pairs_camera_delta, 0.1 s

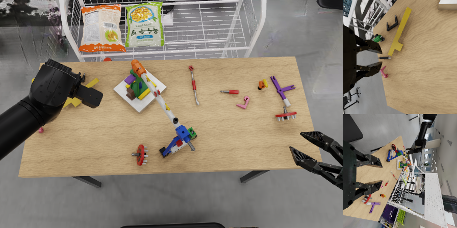R 328 72 669, -67 -46 58, 69 -69 24, 46. L -410 -36 874, -49 26 83, -22 88 -41, 30. Camera 846, 0 -38 -92

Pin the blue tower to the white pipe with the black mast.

R: position x=+5 y=+7 z=-15 rotation rx=+1.4 ry=-3.2 rz=+0.2 grip=+1 | L: position x=-2 y=+1 z=-1 rotation rx=+0.0 ry=-0.1 rz=-0.1 grip=-1
